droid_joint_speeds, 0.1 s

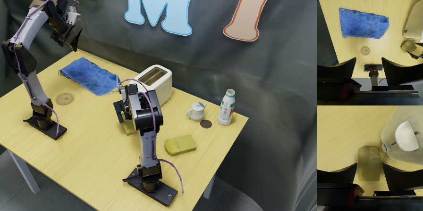R joints 48 91 44 2 -6 -8, 246 -18 55, 39 59 -71, 85 -53 1, 86. L joints 12 86 109 -86 6 10, 279 355 310, 46 -1 -89, 0 -100 1, 87. Camera -506 -673 1065, 61 39 -69, 54 -84 0

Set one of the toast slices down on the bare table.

[-0.02, 0.07, -0.05, 0.11, -0.01, -0.01, 0.00, 0.00, 0.00, 0.00, 0.00, 0.00, 0.00, 0.00]
